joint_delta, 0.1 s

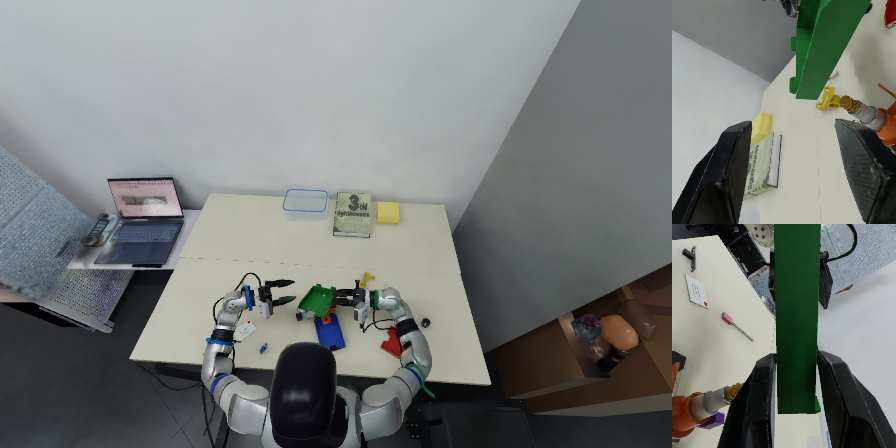R joints -52 -47 37 27 26 -59 53, 301 -31 213, 6 100 -6, 51 2 86, 20. L joints -38 51 -10 16 -22 -40 -64, 319 99 218, 30 -94 -15, -55 -4 -83, 45. Camera -48 -63 1021, 62 3 -79, 2 -100 -2

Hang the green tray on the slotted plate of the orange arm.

R493508500532545468536480 L489484489496508480497501
